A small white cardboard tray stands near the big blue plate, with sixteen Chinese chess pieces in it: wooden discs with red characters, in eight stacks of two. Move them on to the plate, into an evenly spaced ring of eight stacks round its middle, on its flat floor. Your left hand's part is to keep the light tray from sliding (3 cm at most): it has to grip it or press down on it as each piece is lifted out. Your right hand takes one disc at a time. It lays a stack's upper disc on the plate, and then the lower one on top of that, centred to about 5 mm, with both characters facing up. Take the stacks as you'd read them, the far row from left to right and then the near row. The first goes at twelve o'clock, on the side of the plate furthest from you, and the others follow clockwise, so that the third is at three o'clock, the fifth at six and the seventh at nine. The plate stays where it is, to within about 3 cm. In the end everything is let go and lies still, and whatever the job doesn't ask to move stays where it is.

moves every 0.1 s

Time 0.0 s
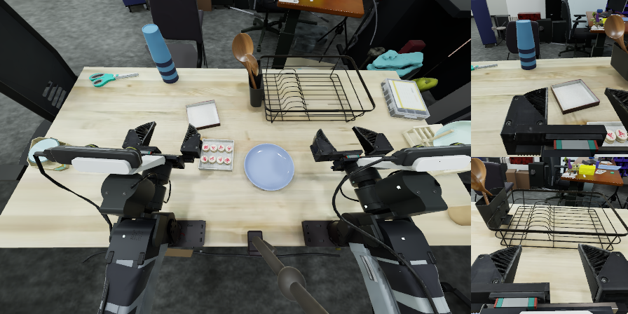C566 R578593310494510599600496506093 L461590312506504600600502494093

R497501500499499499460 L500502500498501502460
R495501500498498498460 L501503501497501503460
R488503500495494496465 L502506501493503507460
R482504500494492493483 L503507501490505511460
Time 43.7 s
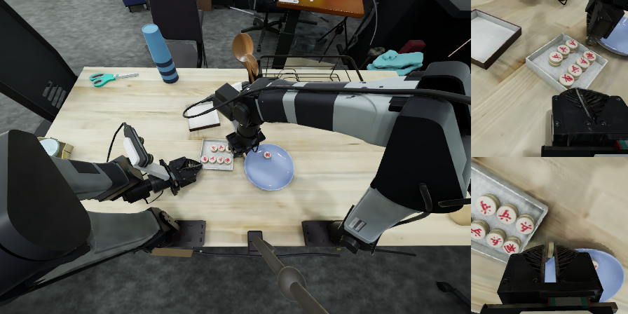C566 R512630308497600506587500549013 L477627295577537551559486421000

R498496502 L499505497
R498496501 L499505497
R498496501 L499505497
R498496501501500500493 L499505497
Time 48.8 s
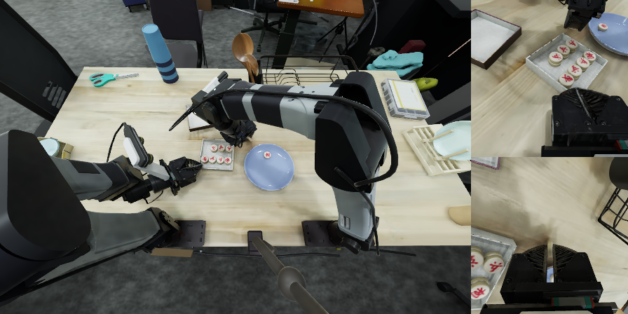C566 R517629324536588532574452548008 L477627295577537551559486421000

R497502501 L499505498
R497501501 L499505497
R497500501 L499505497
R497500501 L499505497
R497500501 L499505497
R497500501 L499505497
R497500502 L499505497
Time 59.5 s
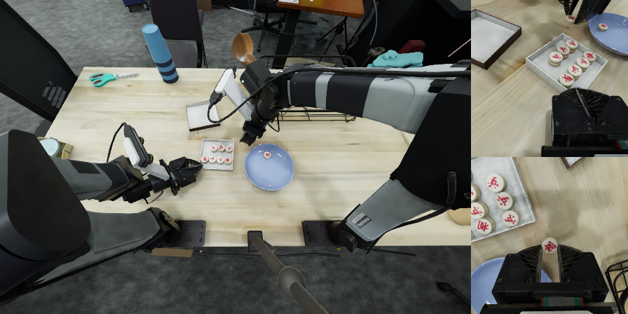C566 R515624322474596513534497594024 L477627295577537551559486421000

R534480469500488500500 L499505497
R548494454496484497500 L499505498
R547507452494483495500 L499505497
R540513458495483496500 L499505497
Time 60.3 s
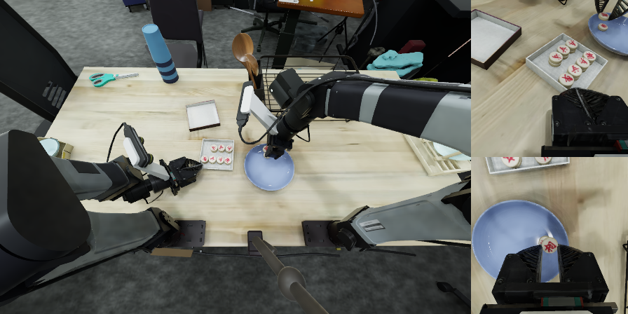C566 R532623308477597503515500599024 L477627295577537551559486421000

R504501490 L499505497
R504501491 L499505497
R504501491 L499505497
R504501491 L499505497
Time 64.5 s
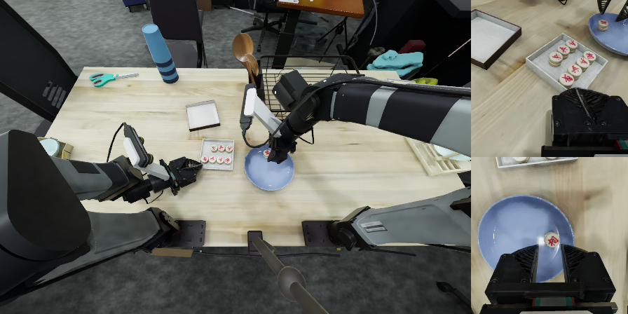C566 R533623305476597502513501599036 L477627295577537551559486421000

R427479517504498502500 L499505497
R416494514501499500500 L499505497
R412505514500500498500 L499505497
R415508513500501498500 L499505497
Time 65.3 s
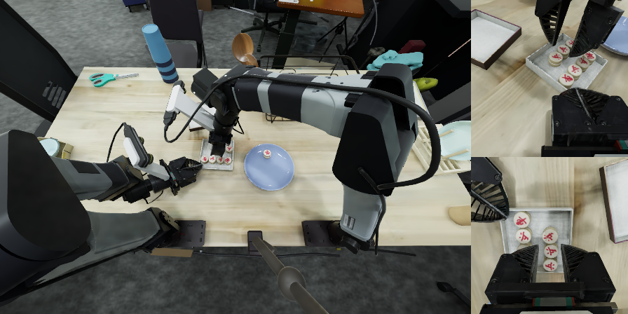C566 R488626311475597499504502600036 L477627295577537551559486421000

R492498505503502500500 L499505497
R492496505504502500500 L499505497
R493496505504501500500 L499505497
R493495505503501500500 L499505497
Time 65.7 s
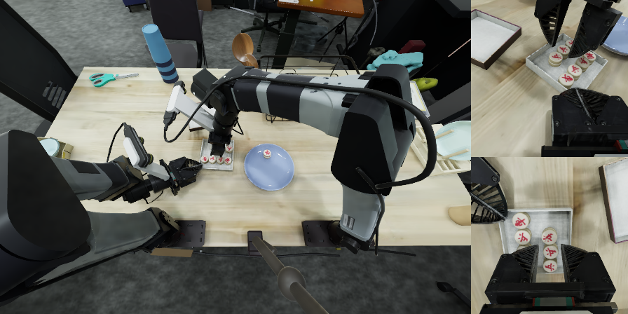C566 R488626312475597499506502600036 L477627295577537551559486421000

R493496504503501500500 L499505497
R492496504503501500500 L499505497
R493496503 L499505497
R495497502 L499505497
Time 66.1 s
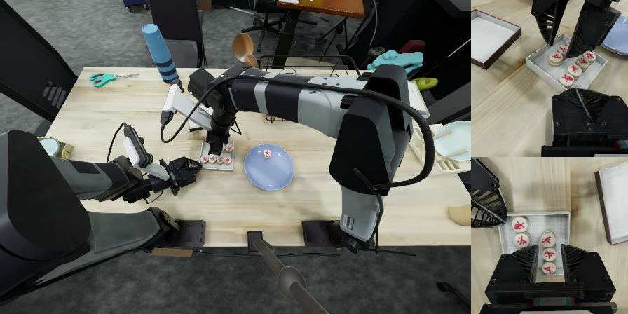C566 R486625312475597502506500600036 L477627295577537551559486421000

R499499502 L499505497
L499505497
L499505497
L499505497
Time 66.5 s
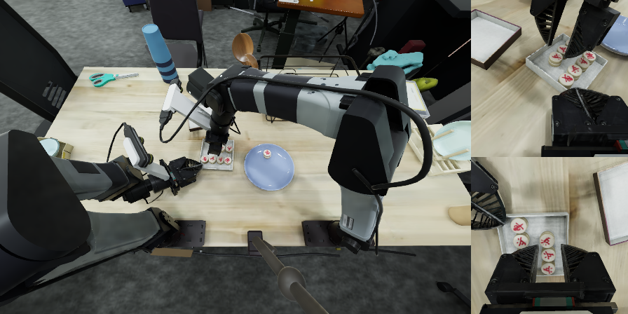C566 R486625313475597502506499600036 L477627295577537551559486421000

L499505497
L499505497
L499505497
L499505497
R498501497 L499505497
R496502495 L499505497
R496504495 L499505497
R497507496499499499500 L499505497
R498509497 L499505497
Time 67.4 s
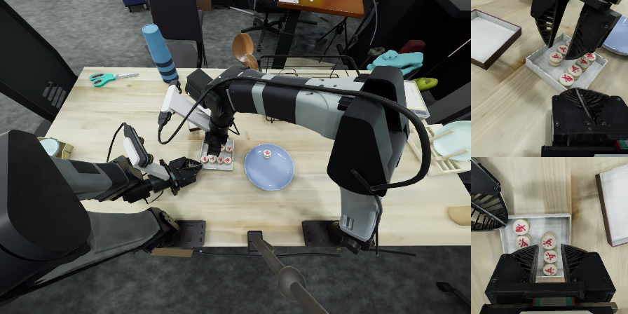C566 R486626312476597502506500600036 L477627295577537551559486421000

R498511499 L499505497
R498507499 L499505498
R498504499 L499505497
R498504498 L499505497
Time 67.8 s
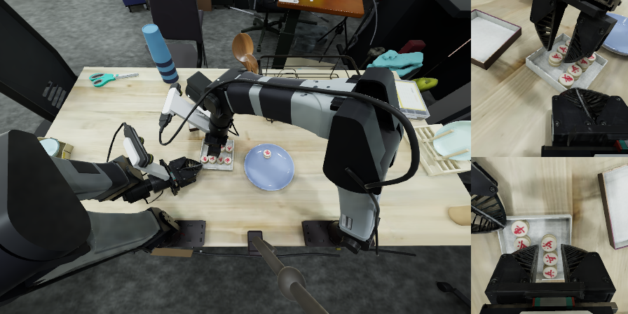C566 R485628312476597501506500600036 L477627295577537551559486421000

R499503498 L499505497
R499504498 L499505497
R499504498 L499505497
R500504497 L499505498
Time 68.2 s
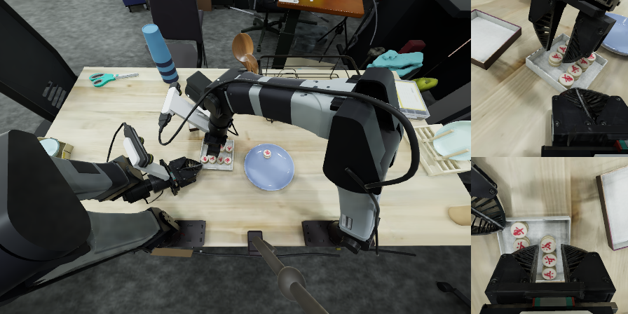C566 R485627312476597502506500600036 L477627295577537551559486421000

R501504497 L499505497
R502504497 L499505497
R503504497 L499505497
R503504498 L499505497
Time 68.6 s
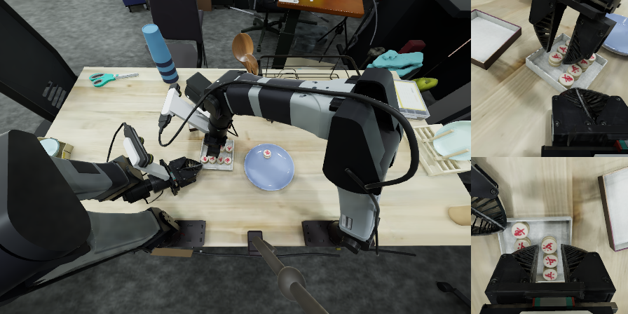C566 R485628312476597502506500600036 L477627295577537551559486421000

R502502498 L499505497
L499505497
L499505497
L499505497
L499505497
R500499500500500500480 L499505497
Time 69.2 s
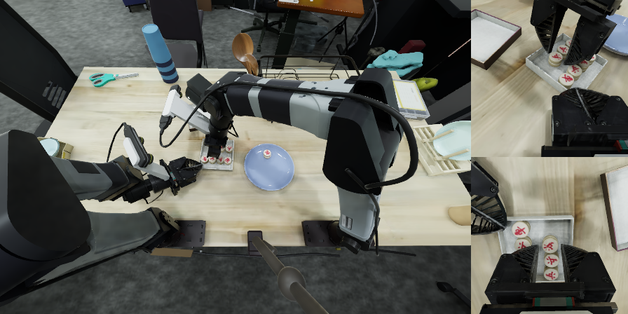C566 R485629312476597501506500600032 L477627295577537551559486421000

R500499500500500500480 L499505497
R499499500500500500490 L499505497
R499499500500500500494 L499505497
R499499500500500500494 L499505497
R500499501500500500494 L499505497
R498488502501500502504 L499505497
R497476504503500504500 L499505497
R495468505505500506500 L499505497
R494460506506500508500 L499505497
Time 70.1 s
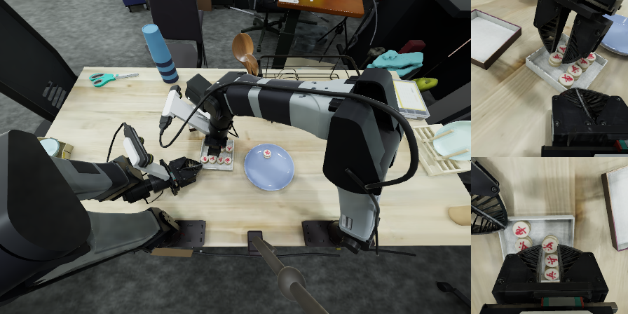C566 R485629311477597501506500600023 L477627295577537551559486421000

R503457505506501508500 L499505497
R513457503506502508500 L499505497
R534468498504504505500 L499505497
R550480495502505503500 L499505497
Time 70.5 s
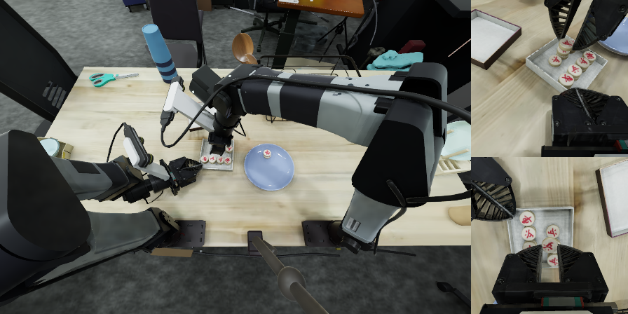C566 R490621309473596505507497600023 L477627295577537551559486421000

R569488495500507500500 L499505497
R578489494500507500500 L499505497
R580489493500507501500 L499505497
R579490492500506502500 L499505497
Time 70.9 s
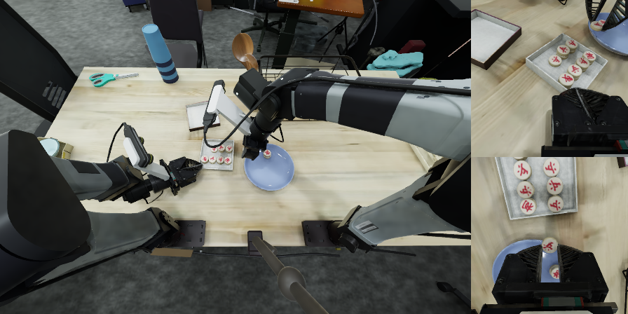C566 R517621306478597504517500599023 L477627295577537551559486421000

R570496491500505502500 L499505497
R563502490500503502500 L499505498
R547505490500501502500 L499505497
R534506493 L499505497
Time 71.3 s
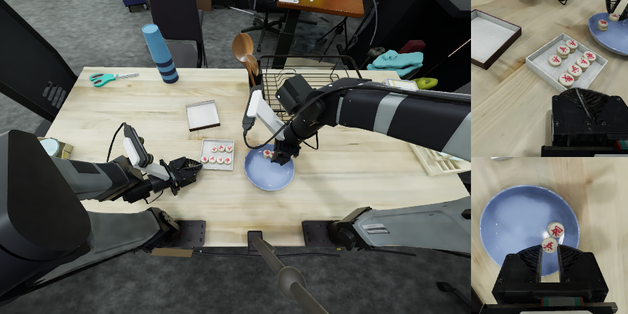C566 R539624302480598503523502597023 L477627295577537551559486421000

R516503498502499504500 L499505497
R506500499502499504500 L499505497
R500496501502499504500 L499505497
R499494501501500504500 L499505497
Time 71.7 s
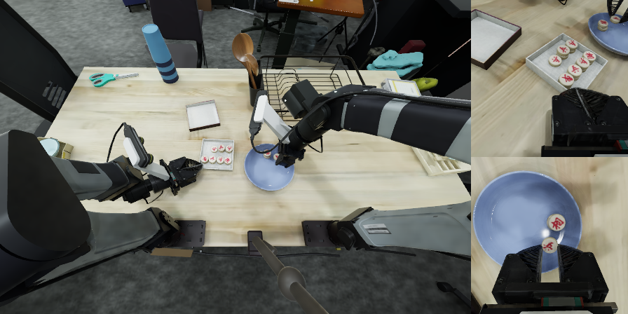C566 R541626302480598503522502598023 L477627295577537551559486421000

R499493502502500504500 L499505497
R499493502502500504500 L499505497
R500493502501500504500 L499505497
R500493502501501504500 L499505497
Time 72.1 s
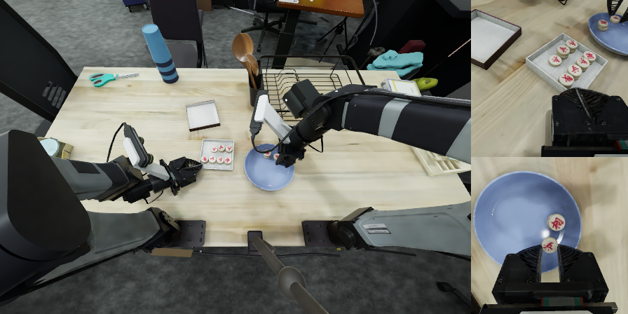C566 R542626302479598503522502598023 L477627295577537551559486421000

R499494501501501504500 L499505497
R498495500 L499505497
R499498499 L499505497
L499505497
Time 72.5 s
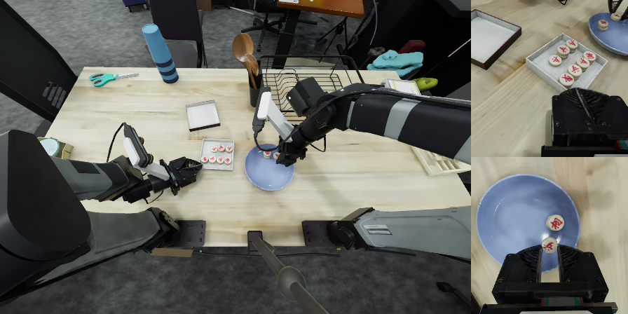C566 R541624302476597504522502597023 L477627295577537551559486421000

L499505498
L499505497
L499505497
R501504502 L499505497
R502507503 L499505497
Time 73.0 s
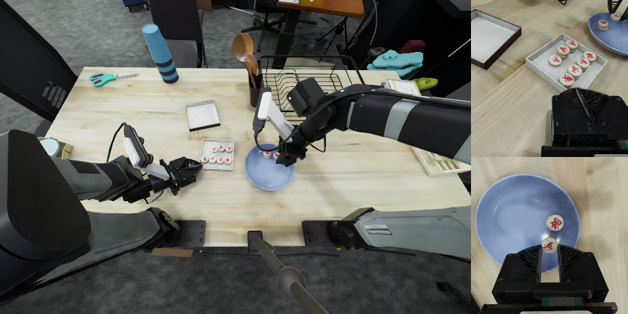C566 R541625302476597504523502597023 L477627295577537551559486421000

R502511502 L499505497
R502515499 L499505497
R502515498 L499505497
R502514496498499498500 L499505497
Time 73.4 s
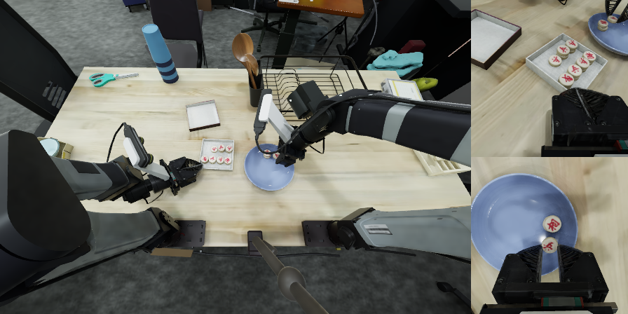C566 R541627303475597506523499597023 L477627295577537551559486421000

R501511497497499498500 L499505497
R501509497497500498500 L499505497
R501508498497500498500 L499505497
R501507498 L499505497
R501507498498500498500 L499505497
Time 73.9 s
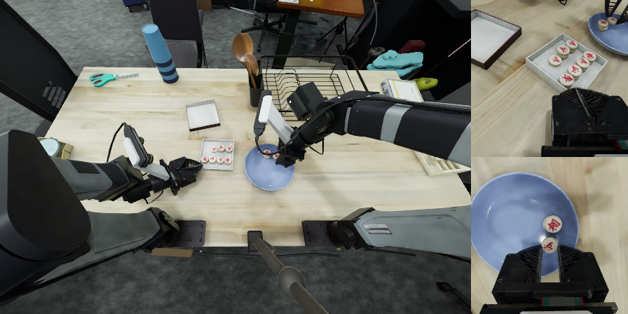C566 R542628303475597506522500597023 L477627295577537551559486421000

R501507498 L499505497
R501506498 L499505497
R501504499 L499505497
R500502499 L499505497
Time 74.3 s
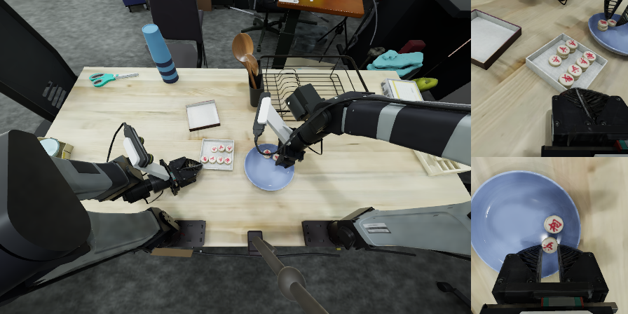C566 R542629303476597504522501597023 L477627295577537551559486421000

L499505497
L499505497
L499505497
R501501500500500499514 L499505497
R501500500500500500510 L499505497
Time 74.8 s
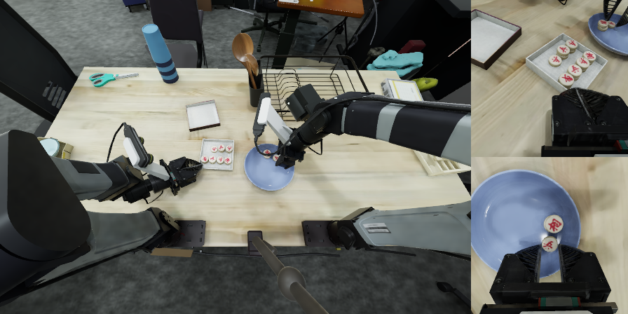C566 R542629303476597504523501597031 L477627295577537551559486421000

R500500500500500500505 L499505497
L499505497
L499505497
L499505498
L499505497
R500492501502500501500 L499505497
R499484502505500502500 L499505497
R499476502506500503500 L499505497
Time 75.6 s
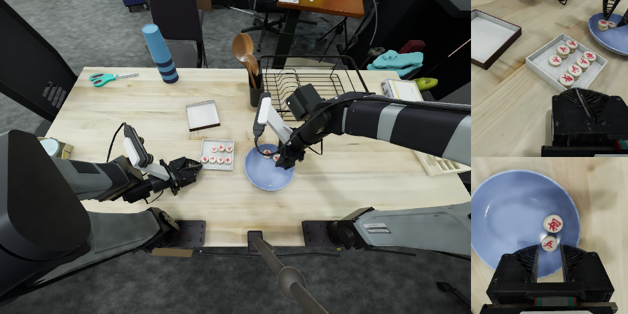C566 R542628303476597506523500597034 L477627295577537551559486421000

R499469502507500503500 L499505497
R491468503505499503500 L499505497
R481468507504498502500 L499505497
R460472514504497502500 L499505497
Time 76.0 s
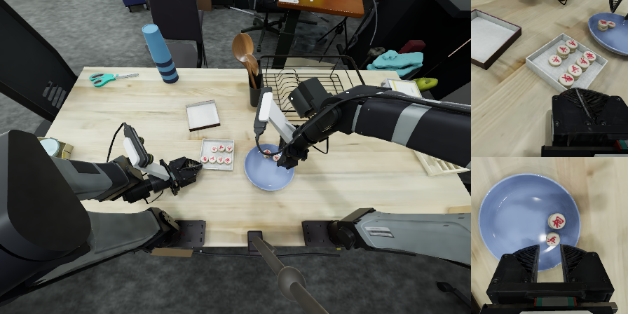C566 R539621302475597507520498598034 L477627295577537551559486421000

R446479517504496502500 L499505497
R433490516501496501500 L499505497
R426494517500497501500 L499505497
R420494519500497501500 L499505497
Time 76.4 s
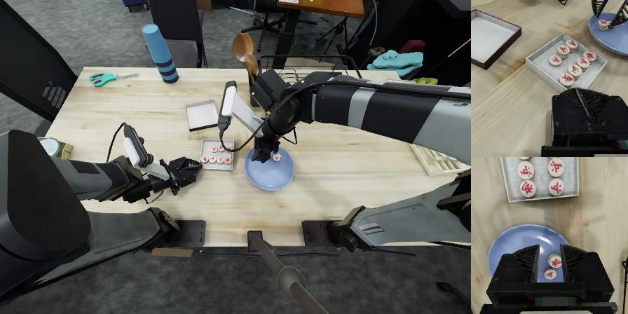C566 R521620305475597505512498599034 L477627295577537551559486421000

R419494519500497501500 L499505497
R425498517500497501500 L499505497
R432502515501498501500 L499505497
R448504512501499501500 L499505497
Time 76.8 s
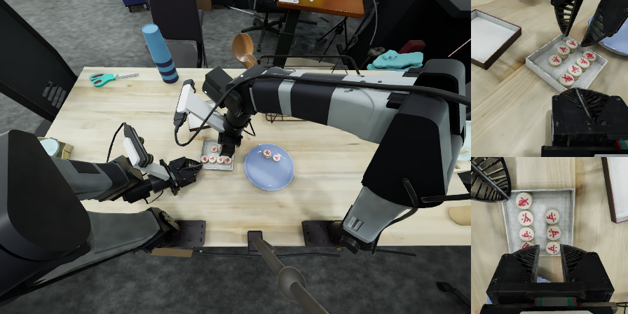C566 R493623310475597502505499600034 L477627295577537551559486421000

R461505509501499501500 L499505497
R478502507 L499505497
R487500506 L499505497
R492496505 L499505497
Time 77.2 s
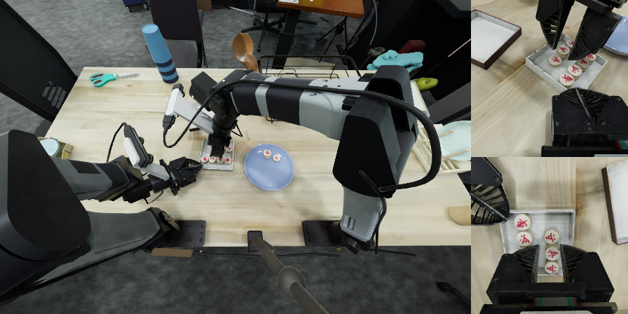C566 R488627311476597501505500600033 L477627295577537551559486421000

R492493505 L499505497
R492493505 L499505497
R492493505 L499505497
R492493505 L499505497
R492493505 L499505497
R493494504 L499505497
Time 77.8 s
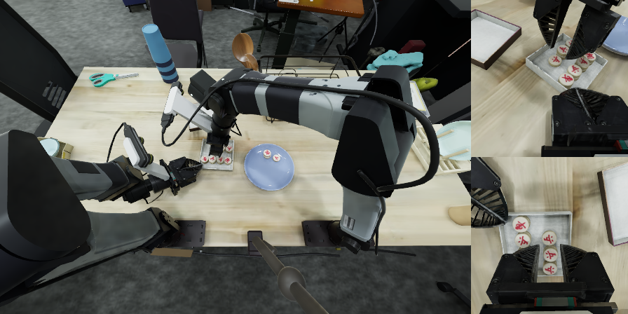C566 R486626312475597502505499600033 L477627295577537551559486421000

R496497501 L499505497
L499505497
L499505497
L499505497
L499505497
L499505497
L499505497
R500504499499500499500 L499505497
R499508498 L499505497
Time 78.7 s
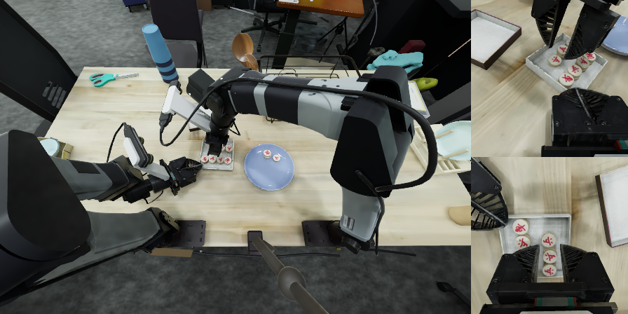C566 R486626312474597503505499600033 L477627295577537551559486421000

R499512498498500498500 L499505497
R499514499 L499505497
R499512500 L499505497
R499508501499500499500 L499505497
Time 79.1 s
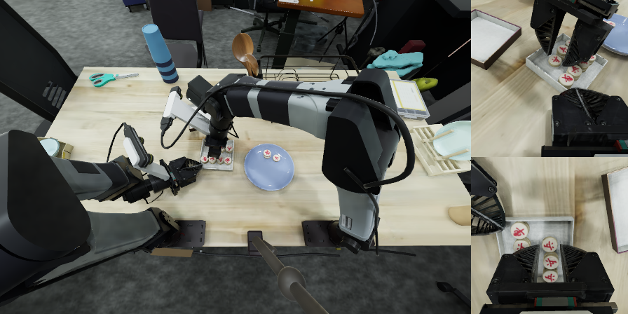C566 R485630312476597501505500600033 L477627295577537551559486421000

R500505500 L499505497
R500503500 L499505498
L499505497
L499505497
